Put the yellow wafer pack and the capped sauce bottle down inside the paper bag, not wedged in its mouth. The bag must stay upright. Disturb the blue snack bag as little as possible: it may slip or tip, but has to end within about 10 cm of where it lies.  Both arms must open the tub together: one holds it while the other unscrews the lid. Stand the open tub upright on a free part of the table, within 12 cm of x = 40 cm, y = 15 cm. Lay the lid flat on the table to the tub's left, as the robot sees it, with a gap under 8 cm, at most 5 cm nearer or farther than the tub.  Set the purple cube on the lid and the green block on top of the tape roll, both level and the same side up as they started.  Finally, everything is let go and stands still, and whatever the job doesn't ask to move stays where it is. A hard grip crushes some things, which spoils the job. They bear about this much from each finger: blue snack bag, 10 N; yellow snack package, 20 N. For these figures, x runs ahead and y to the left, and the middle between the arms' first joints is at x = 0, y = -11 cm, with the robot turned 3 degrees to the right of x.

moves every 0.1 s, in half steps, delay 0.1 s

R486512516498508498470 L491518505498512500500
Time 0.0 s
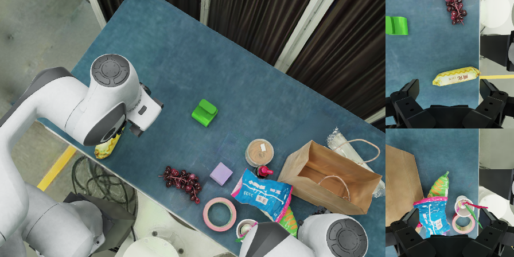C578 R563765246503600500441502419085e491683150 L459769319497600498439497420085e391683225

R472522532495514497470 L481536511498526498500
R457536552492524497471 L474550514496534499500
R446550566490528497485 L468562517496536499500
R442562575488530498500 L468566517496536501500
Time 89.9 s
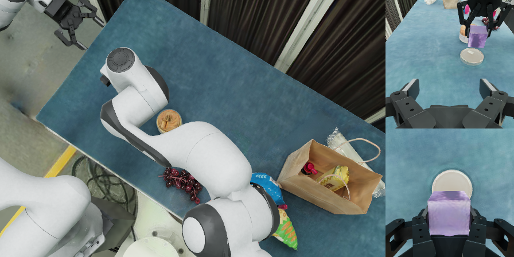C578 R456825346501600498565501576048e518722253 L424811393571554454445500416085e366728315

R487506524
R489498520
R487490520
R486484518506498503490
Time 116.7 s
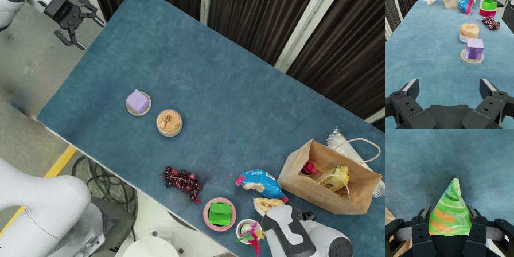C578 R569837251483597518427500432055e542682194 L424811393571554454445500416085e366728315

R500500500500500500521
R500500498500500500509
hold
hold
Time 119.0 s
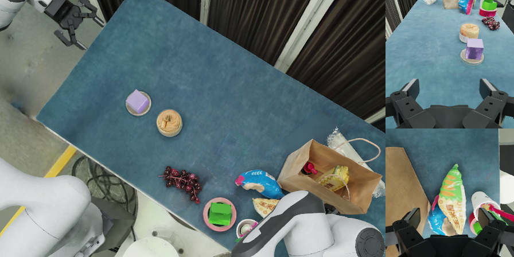C578 R572794252487598512429499429082e485681193 L424811393571554454445500416085e366728315

R478356499490496487500
R480382501491496491500
R479428497493498495500
R481462495
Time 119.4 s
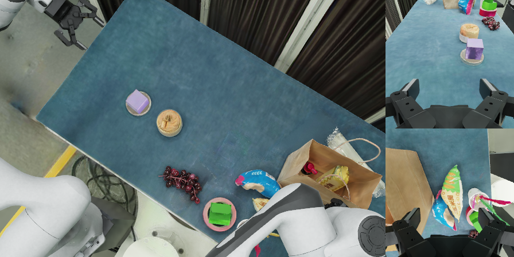C578 R571772253494600507431501428082e472686190 L424811393571554454445500416085e366728315

R481486493
R481494491
R481494493
R485492494
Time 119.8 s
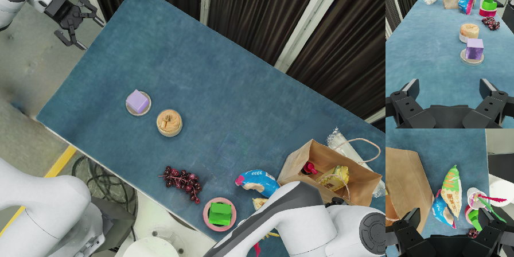C578 R570768253494600506431500428082e471687190 L424811393571554454445500416085e366728315

R489492495
R492494497
R494496499
hold
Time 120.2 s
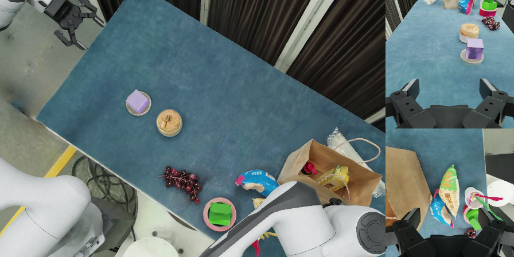C578 R569767252495600505431500427082e469688189 L424811393571554454445500416085e366728315

R500504498
R502506498
R502508498
R502506500
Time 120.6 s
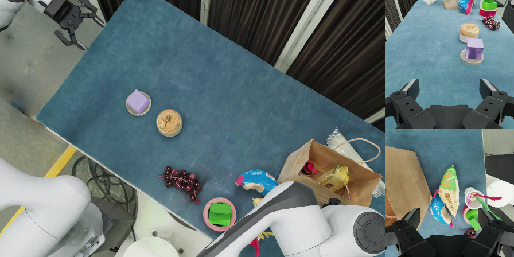C578 R568766252495600504431500427082e468688189 L424811393571554454445500416085e366728315

R502502502
R503500504
R503500504
R503500504
R503500504
R503500504
R503500504
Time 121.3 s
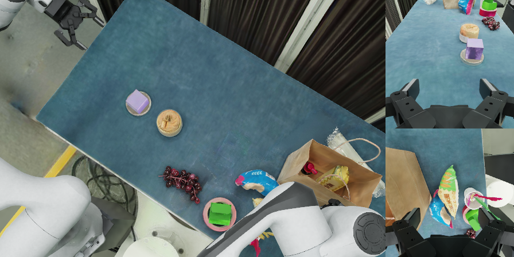C578 R568767252495600504431500428082e468688189 L424811393571554454445500416085e366728315

hold
hold
hold
hold
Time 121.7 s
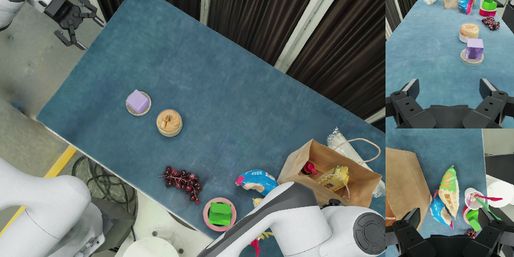C578 R568767252495600505431500428082e468688189 L424811393571554454445500416085e366728315

hold
hold
hold
